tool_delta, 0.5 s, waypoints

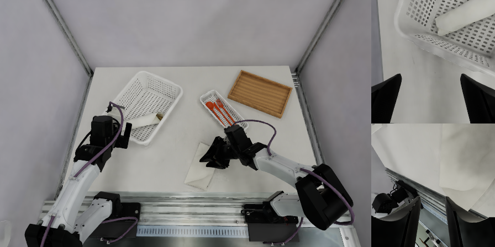R 59 896 320, -66 72 23, 66 70 -27, 35. L -315 816 407, -13 64 76, 95 30 -9, 85. Camera 983, -2 87 49, 100 3 0

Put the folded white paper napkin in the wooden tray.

R501546501429501502501 L500500500
